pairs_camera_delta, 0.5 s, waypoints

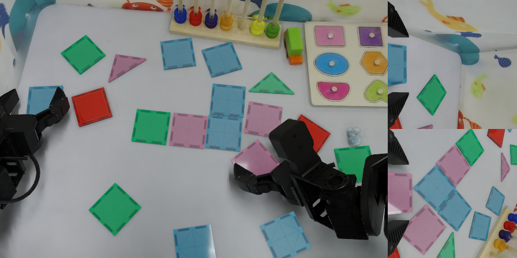R 122 52 742, -38 -19 91, 79 -57 21, 88. L -331 -78 787, -4 -61 79, 100 -5 2, 87. Camera 752, 0 -34 -94

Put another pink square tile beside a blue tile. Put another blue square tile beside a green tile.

R: position x=+2 y=+0 z=+1 rotation rx=-0.1 ry=+0.2 rz=+0.0 grip=+1 | L: position x=+0 y=+0 z=+0 grip=+1
